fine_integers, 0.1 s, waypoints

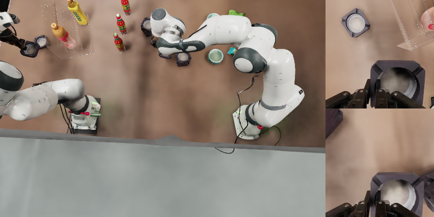R 384 61 82, 0 -1 -100, -19 -98 1, 12. L 270 826 237, -3 -1 -100, -14 -99 1, 12. Camera -202 12 1210, 18 1 -98, 6 -100 0
38383,6148,8151,31184,-3023,11,1154,26997,82646,23734,31209,-2200,-404,1165

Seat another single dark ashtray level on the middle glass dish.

38257,6087,8270,31258,-2815,-60,29,27013,82683,23754,31240,-2160,-447,25
